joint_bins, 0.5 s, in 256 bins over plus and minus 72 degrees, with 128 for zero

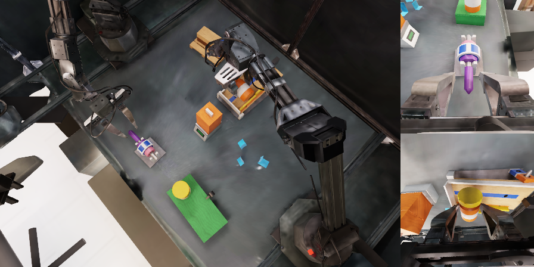R joints -17 45 -38 -4 97 -14, 157 1 83, 0 -27 -96, 100 -4 1, 47. L joints -51 4 45 82 40 -122, -201 133 83, 6 -77 -63, -100 -6 -1, 36. Camera -187 -190 793, 19 22 -96, 74 -67 -1

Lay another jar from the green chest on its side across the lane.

128 130 127 128 128 128 12 128 128 128 128 128 128 134
